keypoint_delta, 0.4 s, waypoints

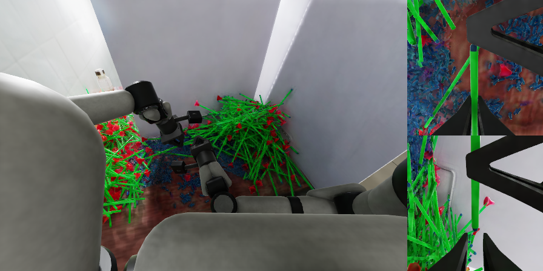R -16 431 401, -26 14 96, -28 -96 6, 14. L -82 444 391, 28 96 8, 27 0 -96, 5. Base. Camera 594, 0 72 70, 100 0 0

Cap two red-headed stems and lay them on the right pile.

R502499502499488502506515500 L500500500498500505501500495 B500500500
